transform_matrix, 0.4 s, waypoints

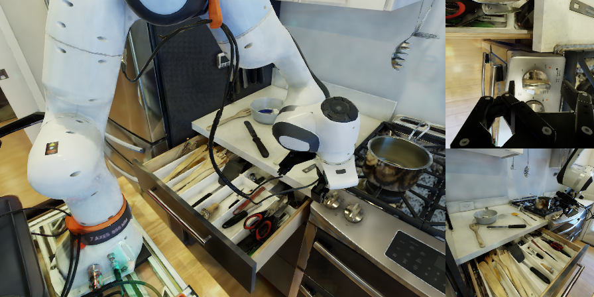R 537 -289 73, 35 4 -94, 94 5 35, 69. Camera -50 -505 637, 52 62 -59, 75 -66 -2
matrix: -0.059 0.937 0.345 0.537 0.998 0.048 0.041 -0.289 0.022 0.347 -0.938 0.073; gripper: 0.069

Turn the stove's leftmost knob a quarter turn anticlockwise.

matrix: -0.051 0.933 0.357 0.554 0.999 0.048 0.018 -0.299 0.000 0.357 -0.934 0.040
